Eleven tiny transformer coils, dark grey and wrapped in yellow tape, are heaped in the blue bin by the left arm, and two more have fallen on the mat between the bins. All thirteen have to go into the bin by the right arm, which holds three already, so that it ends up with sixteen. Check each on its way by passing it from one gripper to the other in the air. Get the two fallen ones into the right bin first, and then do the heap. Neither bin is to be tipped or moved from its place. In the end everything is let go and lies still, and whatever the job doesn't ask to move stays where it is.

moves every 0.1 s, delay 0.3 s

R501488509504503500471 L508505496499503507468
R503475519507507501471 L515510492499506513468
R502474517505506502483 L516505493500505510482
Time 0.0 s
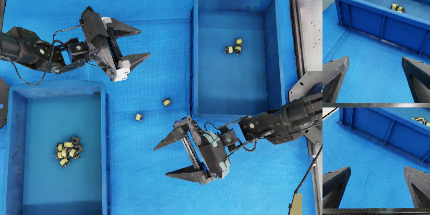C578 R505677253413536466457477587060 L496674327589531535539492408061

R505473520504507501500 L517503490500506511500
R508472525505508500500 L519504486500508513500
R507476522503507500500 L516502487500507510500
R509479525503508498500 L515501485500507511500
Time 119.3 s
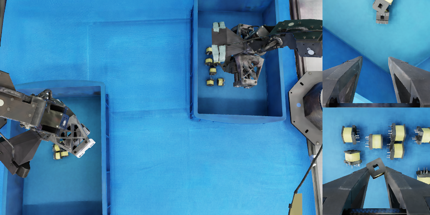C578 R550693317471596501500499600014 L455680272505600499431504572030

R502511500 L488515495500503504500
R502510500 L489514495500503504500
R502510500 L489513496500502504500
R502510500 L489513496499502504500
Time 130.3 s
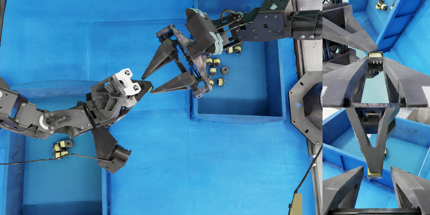C578 R497647291416524451449500586030 L498648291574551543456586475014

R499504498
R500503498
hold
hold
hold
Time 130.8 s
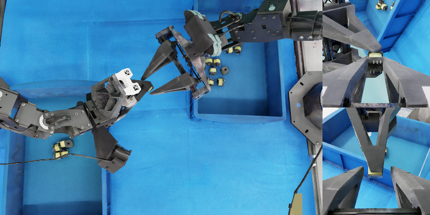C578 R497648290417525450449500586030 L498648291574551543456586475014

R500500500500500500469
R500501500500500500469
R500501500500500500483
R500500501501500500487
R500500501501500500487
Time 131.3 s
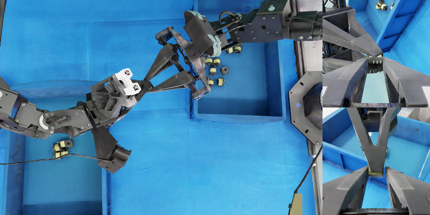C578 R497648290417525450449499586013 L498648291574551544456586474014

R500500500500500500487
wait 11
L500501499500500500517
L501500499500500500517
L500500500500500500513
hold
hold
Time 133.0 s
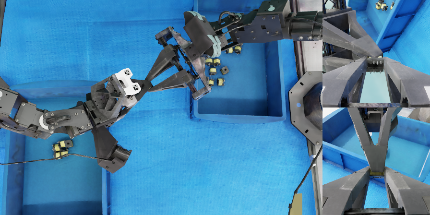C578 R497648290417525451449499586013 L498648291575551543456586475028

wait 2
L488502494496494502500
L476503488491490504500
R511502509501502495490 L471505485488487505500
R523505520503505489490 L473508485487486506500
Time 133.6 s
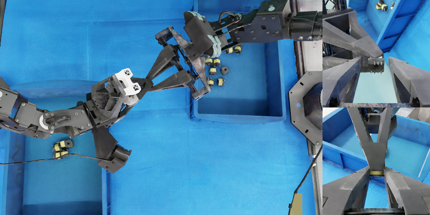C578 R497648290417525451449499586013 L497649291573552544456586473029

R523503521503506491490 L482507490490489504500
R525506524504507490490 L484506492490489503500
R528511524504507487490 L482508491488487504500
R523509520503506489490 L486506491490490503500
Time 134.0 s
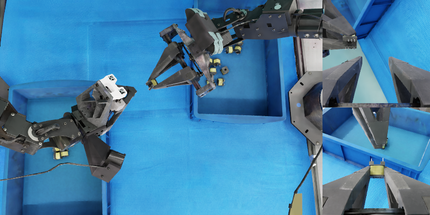C578 R501649295418533454452501588013 L488652286562562547456578455030

R524511523503506489490 L485507490490489503500
R527515525504507487490 L483509490489488504500
R523513521503506489490 L486507491491490504500
R524514522504506488490 L486509490490490504500
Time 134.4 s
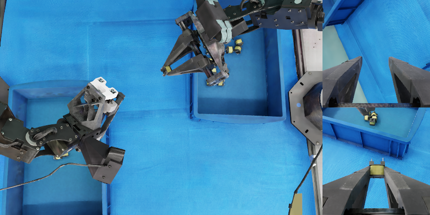C578 R508652302420546461458504591013 L483655284553571547460569440030

R527517523504507486490 L484511490488488504500
R522514521503506489490 L487510492491490503500
R523515522503506489490 L486510491491490504500
R526519523503507487490 L484512489489489505500
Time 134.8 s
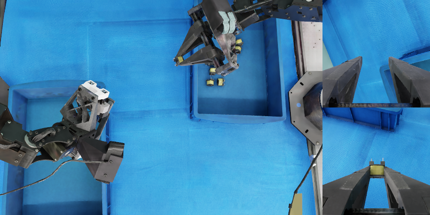C578 R517657311426560470466506594013 L476660281541580544468557425030

R522516519503506489490 L487510491491491504500
R523517520504506489490 L486512491490490504500
R525520523504507487490 L484514491489487505500
R522517520503507489490 L486512493491490504500
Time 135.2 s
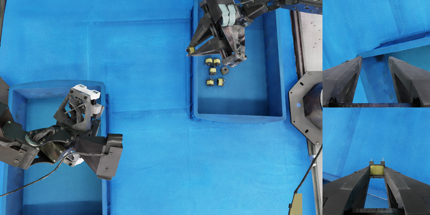C578 R523662317432570476473507596013 L471663278532586539475548416030

R522520521503507488490 L485514495491489505500
R524524522503507486490 L482517495489487506500
R520522518503506489490 L484515497491489505500
R520524519503506488490 L484516496491489505500
